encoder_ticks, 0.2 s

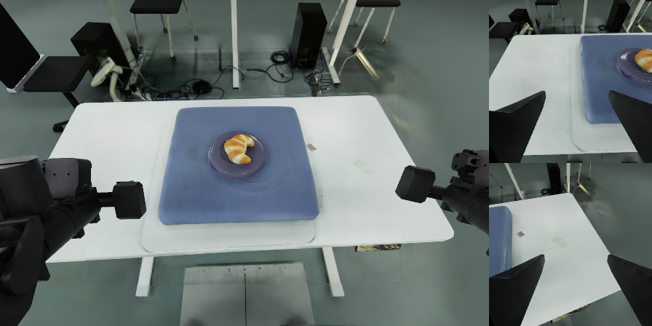R joints -29 72 85 -52 -10 -8, 317 -393 213, 76 -23 -61, -29 -96 0, 80. L joints 6 66 82 -55 5 4, 316 271 216, 79 1 -61, 1 -100 0, 80. Camera 87 12 617, 57 -2 -82, -3 -100 1
1719,2865,3017,1457,1936,1961,80,2122,2795,2984,1425,2101,2091,80

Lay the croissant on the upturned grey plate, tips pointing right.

1719,2865,3017,1457,1936,1961,80,2117,2795,2983,1426,2099,2089,80
